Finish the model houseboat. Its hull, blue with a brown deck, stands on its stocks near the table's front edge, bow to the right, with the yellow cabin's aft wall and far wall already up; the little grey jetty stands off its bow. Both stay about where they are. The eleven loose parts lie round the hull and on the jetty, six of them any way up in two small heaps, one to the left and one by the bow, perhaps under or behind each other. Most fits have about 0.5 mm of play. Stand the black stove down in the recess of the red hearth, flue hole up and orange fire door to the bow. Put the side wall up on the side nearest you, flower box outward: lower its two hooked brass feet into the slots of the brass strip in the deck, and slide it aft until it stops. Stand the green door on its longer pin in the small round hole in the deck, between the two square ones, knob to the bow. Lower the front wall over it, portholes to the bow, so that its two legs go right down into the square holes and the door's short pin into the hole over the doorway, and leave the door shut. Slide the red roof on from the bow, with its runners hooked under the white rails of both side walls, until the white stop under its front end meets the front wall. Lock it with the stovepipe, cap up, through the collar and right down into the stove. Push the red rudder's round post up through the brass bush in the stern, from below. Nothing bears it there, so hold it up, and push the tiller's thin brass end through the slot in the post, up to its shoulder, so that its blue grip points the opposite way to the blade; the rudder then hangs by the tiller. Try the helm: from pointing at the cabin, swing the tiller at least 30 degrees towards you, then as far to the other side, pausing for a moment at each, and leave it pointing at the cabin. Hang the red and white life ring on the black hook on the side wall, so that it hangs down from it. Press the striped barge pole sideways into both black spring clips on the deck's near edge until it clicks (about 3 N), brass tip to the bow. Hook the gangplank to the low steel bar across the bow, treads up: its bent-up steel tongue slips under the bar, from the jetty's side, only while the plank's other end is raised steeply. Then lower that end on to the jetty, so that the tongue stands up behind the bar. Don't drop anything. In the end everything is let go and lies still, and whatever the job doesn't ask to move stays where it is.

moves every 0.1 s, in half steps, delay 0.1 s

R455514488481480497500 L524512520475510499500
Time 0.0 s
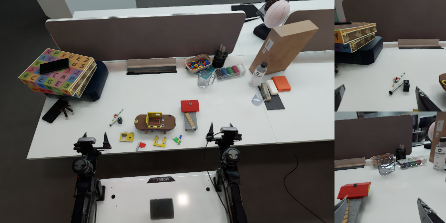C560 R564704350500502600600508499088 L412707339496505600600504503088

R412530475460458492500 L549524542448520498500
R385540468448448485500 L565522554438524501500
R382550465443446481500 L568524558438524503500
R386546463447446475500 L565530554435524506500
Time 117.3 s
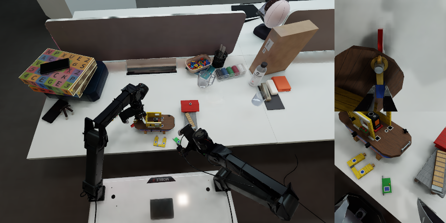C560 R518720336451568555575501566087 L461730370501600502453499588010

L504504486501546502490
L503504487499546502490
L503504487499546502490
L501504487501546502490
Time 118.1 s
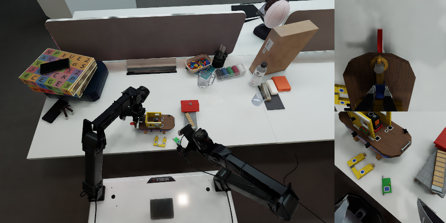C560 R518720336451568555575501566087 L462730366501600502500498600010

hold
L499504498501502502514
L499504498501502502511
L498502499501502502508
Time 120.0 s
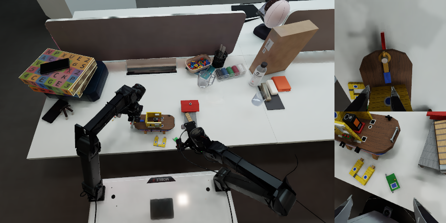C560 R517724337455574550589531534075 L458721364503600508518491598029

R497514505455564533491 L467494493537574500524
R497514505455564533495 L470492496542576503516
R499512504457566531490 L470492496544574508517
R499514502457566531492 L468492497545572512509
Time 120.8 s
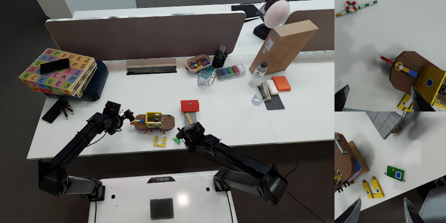C560 R516730338463583541561555443052 L442718357516587546586465537079

R499514502459570526491 L466486499550560536506
R499516502461572523495 L468486498551558540500
R501516502460572522494 L470486496550554546500
R501516502462574521500 L468484497551552548500
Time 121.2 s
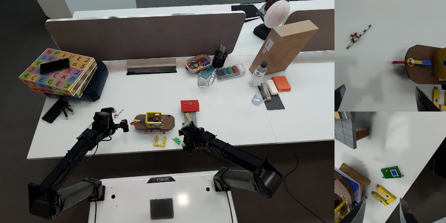C560 R515732339467587536521544413042 L434717354517575564598481496087

R501516502464574520500 L482486503534534532500
R501516502464576519500 L498490509516518514500
R501516502464576519500 L507494510507506502500
R500516500465576516500 L506496507
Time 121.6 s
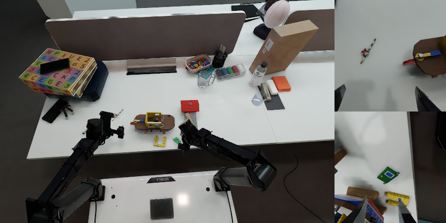C560 R515735340471591531475524406039 L430715354516567573597501477087

R502516499464576514500 L506498507
R502516499466578514500 L506498507
R503512497477550508500 L504498505
R505504496488524503500 L503500503
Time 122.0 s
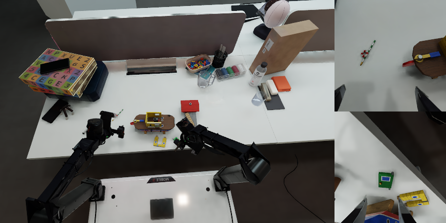C560 R514738341475593525435503424039 L430715354517566573597501477087

R503500497496508499500
R503500497
R505502495
R505502495
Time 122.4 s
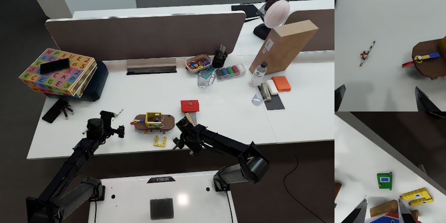C560 R514738341475594524431500428039 L431715354517565574597501477087

R503502497
hold
hold
hold
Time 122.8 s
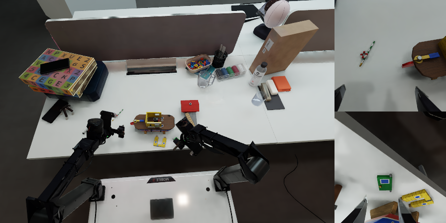C560 R515739341476594524430500428039 L431715355517565574597501477087

hold
R493520506
R487540512499498498500
R485542514
R487534514
R489524511
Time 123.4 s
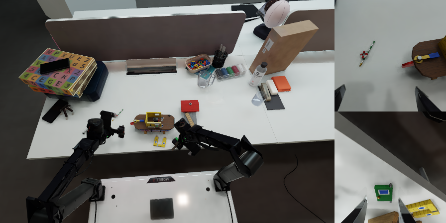C560 R513745342477595522430500428039 L431715355517565574597501477087

R492522508
R495512505
R499506502
R500502500501498502473
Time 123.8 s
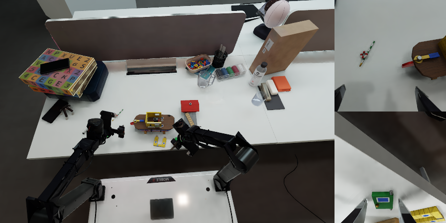C560 R512748344477595523430500428039 L431715355517565574597501477087

R500502500501498502473
R502502499500498500485
R501502498500498500490
R501502498500500500490
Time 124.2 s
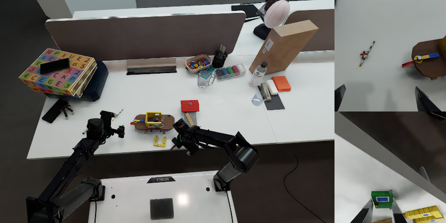C560 R512748344476594523431500428023 L431715355517565574597501477087

R501502498500500500490
R502486499
R500468500
R498454501
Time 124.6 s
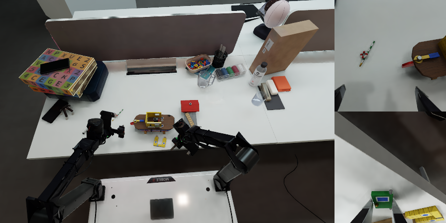C560 R512747344477594523431500428023 L431715355517565574597501477087

R496452501
R499470498
R499486498
R498494499
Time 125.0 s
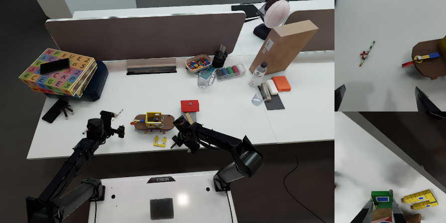C560 R512741344477595523431500428023 L431715355517565574597501477087

R496494501
R497494503
R497494503
R498496501
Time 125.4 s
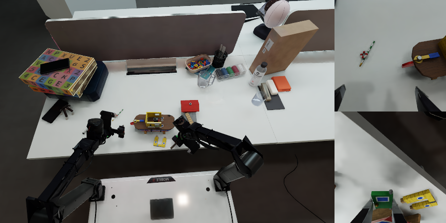C560 R512740344477595523431500428023 L431715355517565574597501477087

hold
hold
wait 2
R495486497507470502490
R491472496513440503490
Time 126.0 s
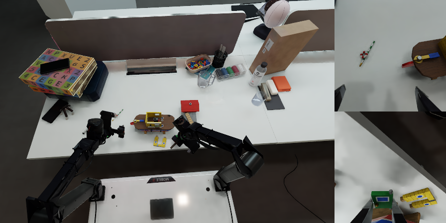C560 R511740344476594523432501426023 L431715355517565574597501477087

R486466496520420505490
R484468496522416504490
R483468499526414505490
R482470501531416506490
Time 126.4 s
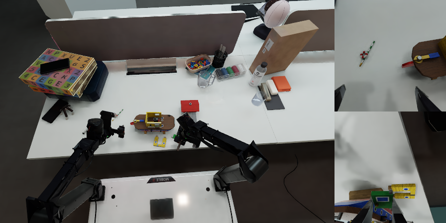C560 R510734343463591520470509405023 L431715355517565574597501477087

R480472503535416507490
R479472506538418508490
R478470510543420511490
R478472510545422512490
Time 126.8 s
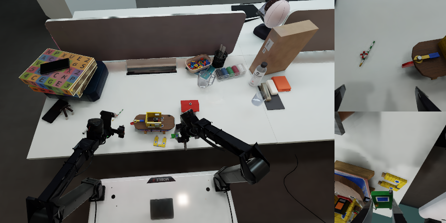C560 R507730344451586516517527405023 L431715355517565574597501477087

R479472512549424513490
R479474514551424513490
R478476517555426512490
R478478517558428513490
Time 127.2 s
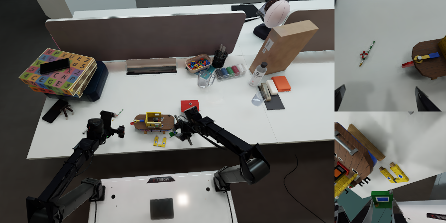C560 R505726345439578514552553433023 L431715355517565574597501477087

R476478519560430514490
R477480521561432516490
R477482523564434515490
R478480525567436517490
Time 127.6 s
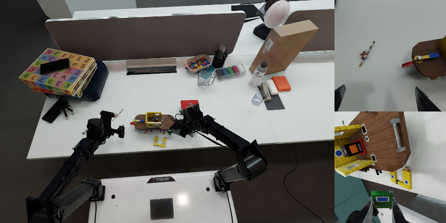C560 R501724348429569511567572479023 L431715355517565574597501477087

R478480527569440516490
R478482525569440518490
R478484525571442517490
R478484527573444517490
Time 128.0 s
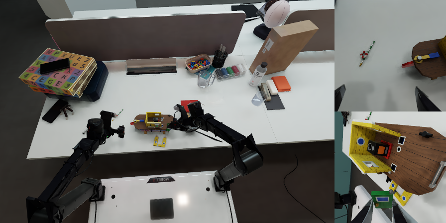C560 R499722353420559509559575531023 L431715355517565574597501477087

R479484529576446518490
R480486531578448520490
R480488531578450520490
R480488531580452519490
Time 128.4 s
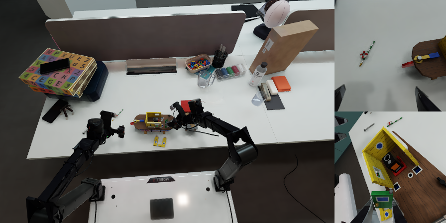C560 R496722358413549506537555575023 L431715355517565574597501477087

R480488533581454521490
R480492533581456521490
R476504525565466517490
R472514518550474515490
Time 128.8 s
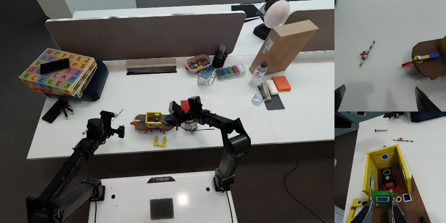C560 R493723364408539503511518598023 L431715355517565574597501477087

R479508508530484510490
R488494501517492508490
R496490499507496504490
R498492499503496503490
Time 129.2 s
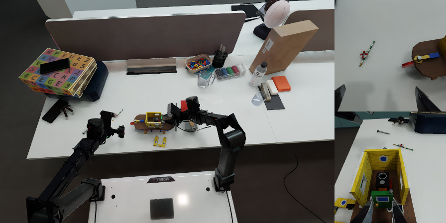C560 R490725366406535502503502600023 L431715355517565574597501477087

R498494499
R498494499
R499494498
R499496498
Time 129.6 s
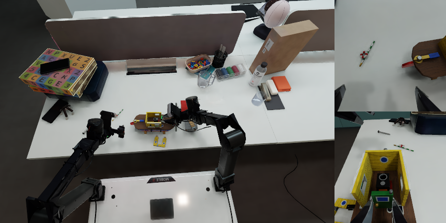C560 R490725366406535501502502600023 L431715355517565574597501477087

hold
hold
hold
hold
